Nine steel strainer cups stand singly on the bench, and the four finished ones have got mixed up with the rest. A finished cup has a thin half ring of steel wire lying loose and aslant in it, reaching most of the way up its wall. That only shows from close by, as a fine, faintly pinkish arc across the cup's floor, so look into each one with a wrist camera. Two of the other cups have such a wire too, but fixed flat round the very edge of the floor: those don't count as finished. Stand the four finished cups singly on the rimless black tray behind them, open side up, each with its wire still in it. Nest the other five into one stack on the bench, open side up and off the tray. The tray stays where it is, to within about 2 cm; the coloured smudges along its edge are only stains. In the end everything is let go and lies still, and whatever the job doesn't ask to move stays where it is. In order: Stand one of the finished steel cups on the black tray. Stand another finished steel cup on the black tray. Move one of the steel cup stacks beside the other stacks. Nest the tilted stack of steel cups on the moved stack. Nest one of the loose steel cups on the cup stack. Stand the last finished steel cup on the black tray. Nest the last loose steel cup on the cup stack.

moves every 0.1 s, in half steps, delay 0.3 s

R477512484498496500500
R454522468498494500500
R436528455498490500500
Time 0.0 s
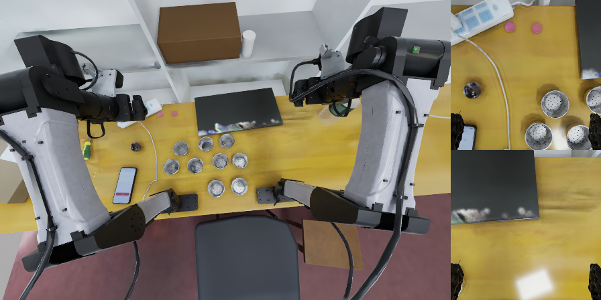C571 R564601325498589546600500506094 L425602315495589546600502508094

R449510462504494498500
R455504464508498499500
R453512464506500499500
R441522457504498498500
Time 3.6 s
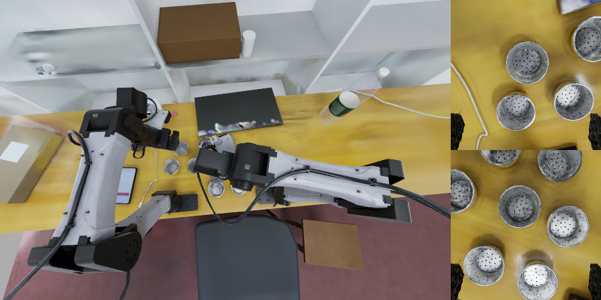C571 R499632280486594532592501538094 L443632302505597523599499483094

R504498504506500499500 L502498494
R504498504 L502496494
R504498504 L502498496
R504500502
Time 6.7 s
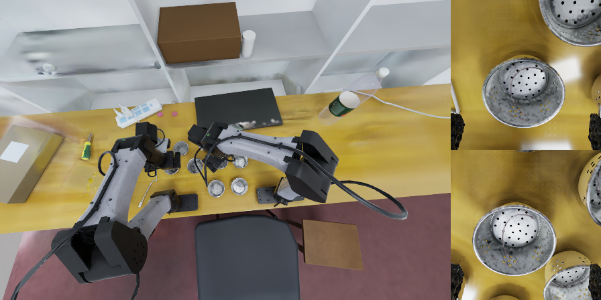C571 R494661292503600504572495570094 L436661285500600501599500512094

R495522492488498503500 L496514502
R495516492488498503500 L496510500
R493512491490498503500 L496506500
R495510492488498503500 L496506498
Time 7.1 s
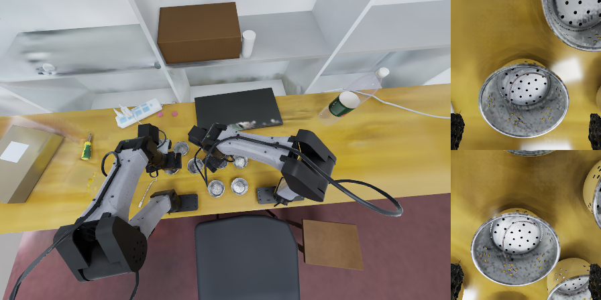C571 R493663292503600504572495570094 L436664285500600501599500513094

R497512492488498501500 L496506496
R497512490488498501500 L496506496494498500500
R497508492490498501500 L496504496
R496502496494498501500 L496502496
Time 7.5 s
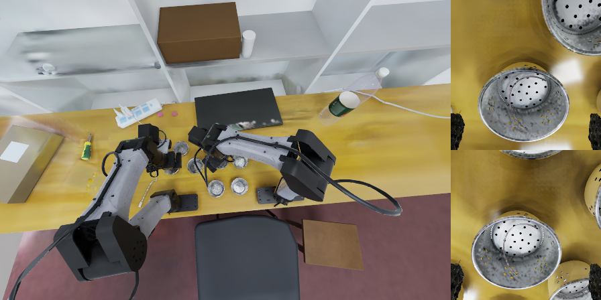C571 R493664292502600504572496570094 L436665285500600502599500513094

hold
hold
hold
hold
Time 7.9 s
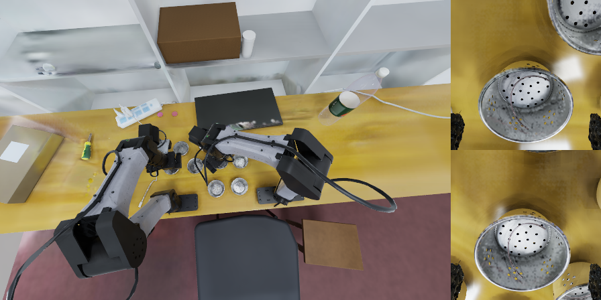C571 R493665291502600500571499571094 L436665285500600500599500514094

hold
R498506502 L502508498
R498514502 L504516498
R498518502 L504520498
R498522502 L504522500
R500524500 L501520506
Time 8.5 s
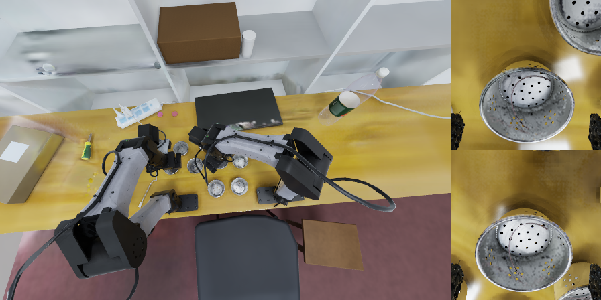C571 R493666291502600499571499571094 L435666285500600500599500514094

R504526498 L501520506
R504526498 L501522508
R504522498 L501518506
R502516498 L501512508
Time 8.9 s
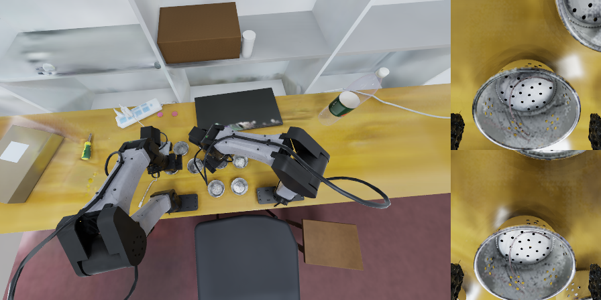C571 R492668291501600499571500571094 L436669284500600498599500514094

R504512496 L501506508
R504510496 L501504506
R506510497 L502502504
R506508497 L502502502
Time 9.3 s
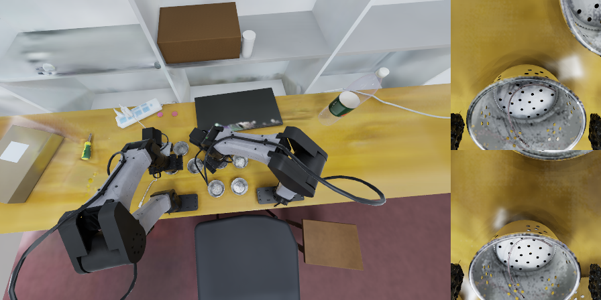C571 R492670291501600499571500571094 L436671284500600499599500514094

R504508496
R502504498
hold
hold
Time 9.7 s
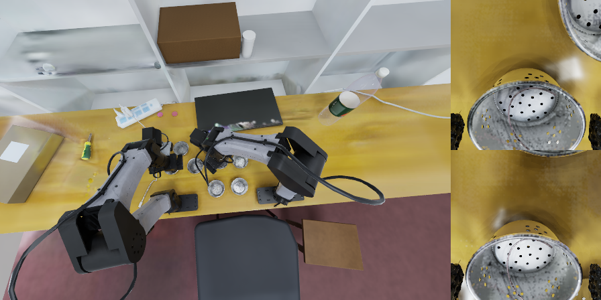C571 R492671291502600499571499571094 L436671285500600499599500514094

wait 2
R500500500500502500494 L502500500500502500494
R500500500500502500494 L502500500500502500494
R500500500500502500488 L500500500500502500488
R500500500500500500488 L500500500500500500488
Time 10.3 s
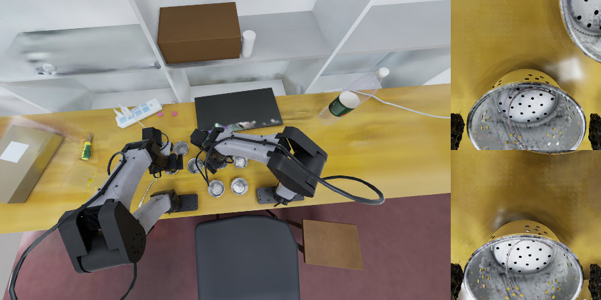C571 R492671291502600499571499571093 L436671285500600500599500515093

R500500500500500500488 L500500500500500500488
R502500500500500500488 L500500500500500500488
R500500500500500500488 L500500500500500500488
R500500500500500500488 L500500500500500500488
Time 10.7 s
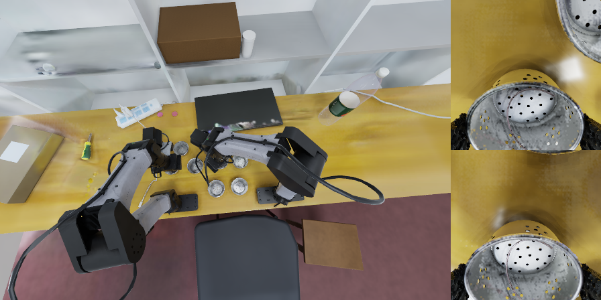C571 R492671291502600499571499571077 L436671285500600500599500514077

R500500500500500500494 L500500500500500500494
R500500500500500500494 L500500500500500500494
R500450500500500500494 L500452500500500500494
R500402500500500500504 L500402500500500500504
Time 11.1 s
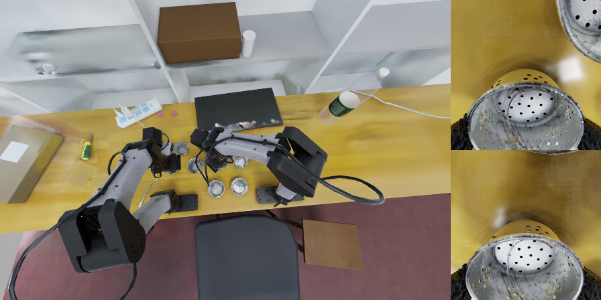C571 R492671291502600499571499571074 L436671285500600500599500514074

R518376520500510500500 L513370513500506500500
R537366537502520502500 L528358522500510500500
R568406550500524500500 L552410520492512497500
R582448551498524496500 L563456517486508497500
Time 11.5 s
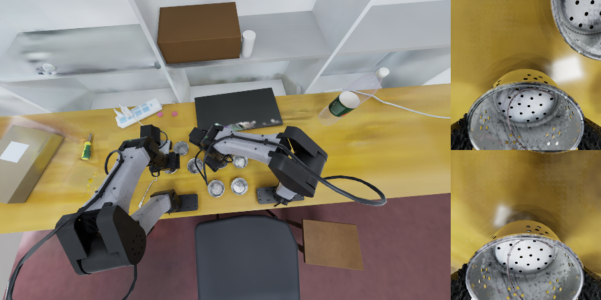C571 R492667292502600499571499571074 L436664287500600501599500514074

R580474547496518496500 L564490521484504499500
R574484548498514498500 L561496535490502499500
R572486548500512498500 L562492551498500498500
R570488548500510500500 L561492561502500498500
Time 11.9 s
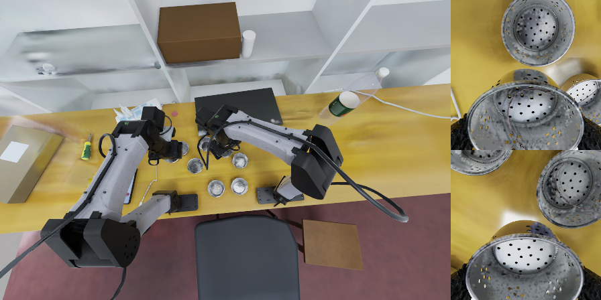C571 R499655301500600500581500559074 L444652294500600502600500504074

R568488550500510500500 L564494570504502498500
R566490552502510500500 L568494576506504497500
R564492551502510500500 L568494576508504497500
R562494555502510500500 L568496576508504497500
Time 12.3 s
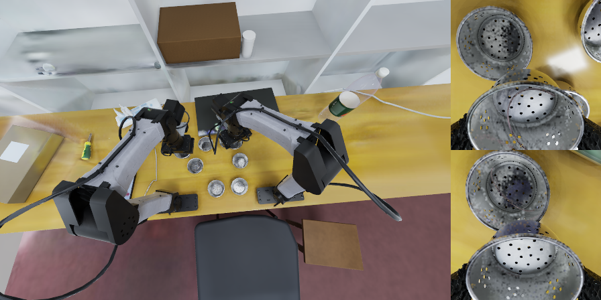C571 R510656311501600498587500549074 L454653300499600496600501499074

R559496561502510500500 L568496576508504497500
R557498565502510500500 L568496576506504497500
R554496573504510500500 L570498574506506497500
R554494575506510502500 L570498574506506497500
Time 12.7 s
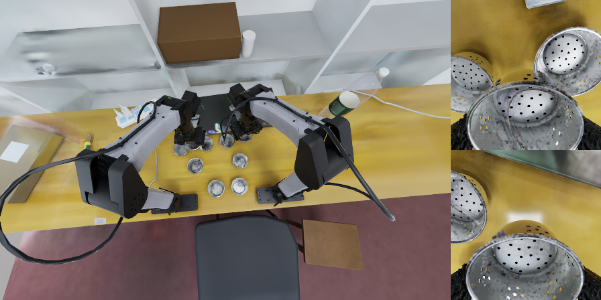C571 R521656318501600498592500539074 L464655310498600496600501494074

R554494575506510502500 L568498570504508496500
R554494575506512500500 L568498570504508496500
R554494577506512500500 L569500568502508498500
R554494575506512500500 L567500562500508498500
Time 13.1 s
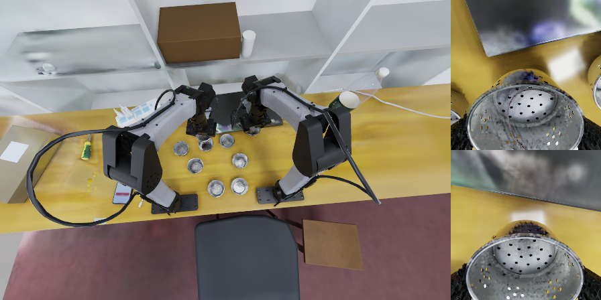C571 R531658328501600496596500529074 L475657320499600498599501489074

R558494573504512500500 L564502555498508500500
R560494571504512500500 L560502549494508501500
R560494569502512500500 L558502547494508501500
R559496561502512500500 L555504543492508503500
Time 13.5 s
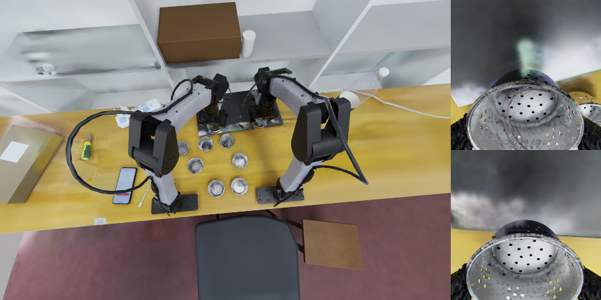C571 R540660338500600497598500519074 L487659333500600502599500483074

R552498550500510500500 L548506532492508503500
R545498538498508500500 L538506523490508503500
R536496531496506500500 L527504512490508503500
R530494525496504500500 L520502506490506503500
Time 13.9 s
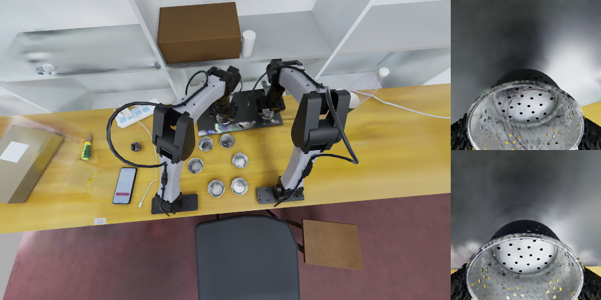C571 R550661350500600500600500509074 L498660344501600503598499479074

R519500512 L508510495490506503500
R512506501 L501516486490504503500
R506510497 L498520482490504503500
R504514496 L497524484492504503500
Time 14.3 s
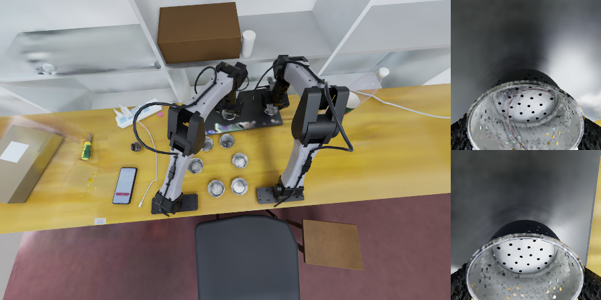C571 R555663356500600500600500503074 L504662350501600503597500477074

R504520496 L497528484492504503500
R504524498 L501528488494504501500
R504522500 L504522496
R504516502 L506514500
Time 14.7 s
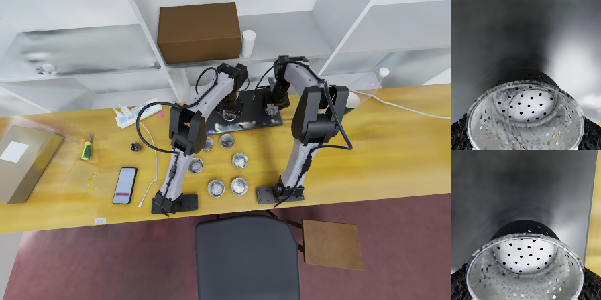C571 R556664356500600499600500503074 L503664348499600500597501477074

R504508504 L506508502
R504506504 L506506500
R504504504 L504506500
R504504502 L504506498
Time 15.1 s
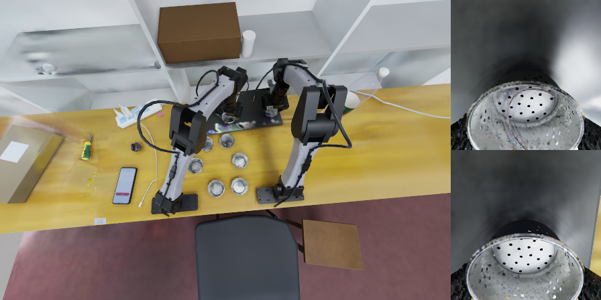C571 R556666355500600498600500503074 L503666347499600499597501477074

R504504502 L504506498
R504502502 L504506498
R504500502 L502506498
L502506498
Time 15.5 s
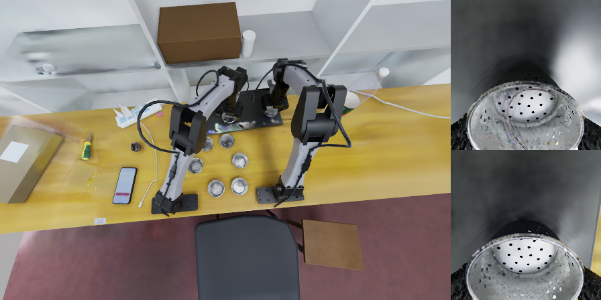C571 R556666355500600498600500504074 L503666348499600500597501477074

L502504500
L502504498
hold
hold
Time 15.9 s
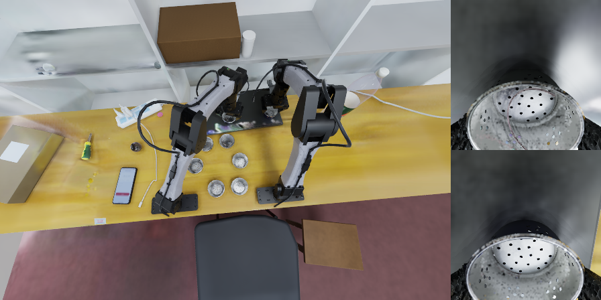C571 R556667355500600498600500505074 L503666348499600500597501476074

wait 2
R500498502500500500520 L502502500498500500521
R500498502500500500520 L500500500500500500521
R498498502500500500513 L500498500500500500514
R498496502 L502490502
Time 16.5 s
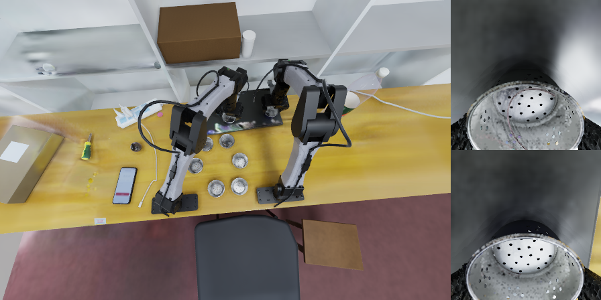C571 R556667355500600498600500505077 L503667348499600499597501475077

R498494502 L500490502
R498494502 L500490502
R498462502 L500456502
R498430500 L500422502
R483438468498496500500 L484428477
